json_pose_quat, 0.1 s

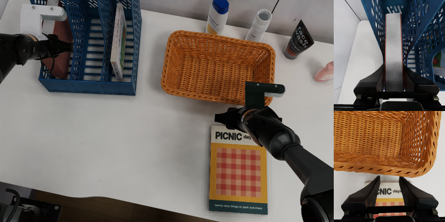R 365 -162 55, 36 5 -93, 13 -99 0, 46. L 430 367 145, 51 9 -86, 15 -99 -1, 34. Camera 64 -18 937, 30 6 -95, 20 -98 0
{"right": {"position": [0.365, -0.162, 0.055], "rotation": [0.012, -0.981, -0.063, -0.184], "gripper": 0.046}, "left": {"position": [0.430, 0.367, 0.145], "rotation": [0.026, -0.961, -0.073, -0.266], "gripper": 0.034}}

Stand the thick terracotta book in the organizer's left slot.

{"left": {"position": [0.431, 0.368, 0.139], "rotation": [0.025, -0.959, -0.073, -0.271], "gripper": 0.046}}
